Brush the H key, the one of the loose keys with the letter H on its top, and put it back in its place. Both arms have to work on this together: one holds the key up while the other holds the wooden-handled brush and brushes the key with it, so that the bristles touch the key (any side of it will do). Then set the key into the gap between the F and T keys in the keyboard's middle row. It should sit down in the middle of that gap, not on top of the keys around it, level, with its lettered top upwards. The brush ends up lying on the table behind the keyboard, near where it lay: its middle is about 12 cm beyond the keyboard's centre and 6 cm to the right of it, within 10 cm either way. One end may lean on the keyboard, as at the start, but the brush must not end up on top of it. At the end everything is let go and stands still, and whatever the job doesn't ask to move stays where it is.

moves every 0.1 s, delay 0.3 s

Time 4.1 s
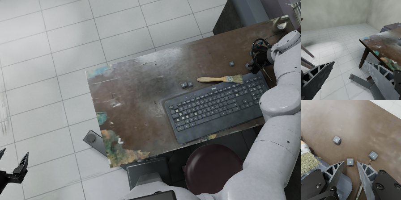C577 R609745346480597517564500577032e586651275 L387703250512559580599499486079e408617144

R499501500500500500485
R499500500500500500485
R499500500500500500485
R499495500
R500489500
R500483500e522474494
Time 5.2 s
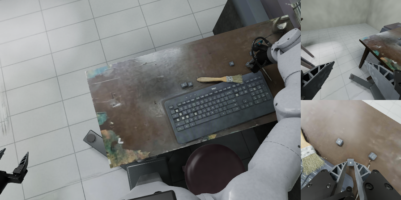C577 R608740346480597516564500577015e593642273 L387703250512559580599499486079e408617144

R502482502
R502483501
R502484501
R502484501
R501489501
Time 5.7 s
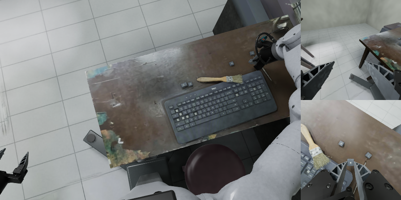C577 R608733346480597516564500577015e597636270 L387703250512559580599499486079e408617144

R501495500
R502499499
R502499500
R502499500
R502499500
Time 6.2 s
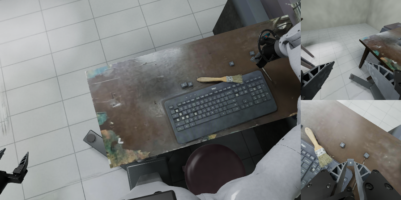C577 R608729346480597516564500577015e599633269 L387703250512559580599499486079e408617144

hold
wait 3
R492502500500497500490e499500501
R471506500499491500490e496499505
R442510498497482501490e491498509
R414511494497473502490e486498513
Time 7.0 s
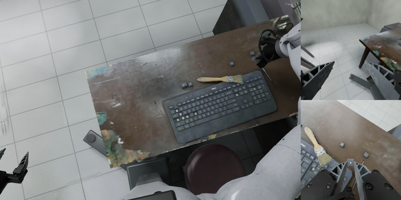C577 R608729346480597516563500578015e599633270 L387703250512559580599499486079e408617144

R395511487497467502490e484496515
R387507478498463501490e482494516
R387503469500461502490e480493516
R394498461501461502490e481492515
R408496456502464502490e481492514
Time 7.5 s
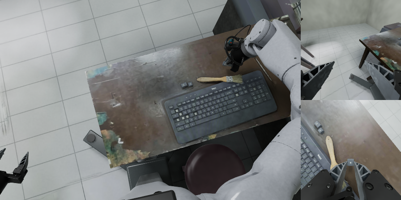C577 R568735341476597501521504598015e594632274 L387703250512559580599499486079e408617144

R423494457502469502490e483493512
R445494463501476502490e486494509
R466495476501485502490e491497505
R486498491501493501490e496499502
R496499498
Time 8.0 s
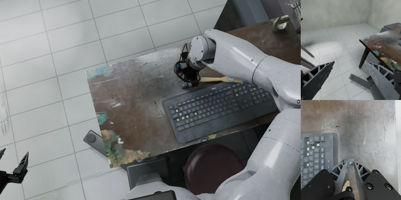C577 R526733322476597490464501593015e586628280 L387703250512559580599499486079e408617144

hold
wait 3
R499502500
R499504500
R500509500
R501513499
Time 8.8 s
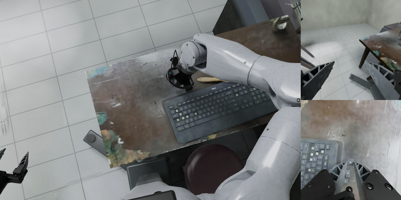C577 R523733319476596490459500591015e585628281 L387703250512559580599499486079e408617144

R501516498
R501517498
R502517498
R502517498
R502517498
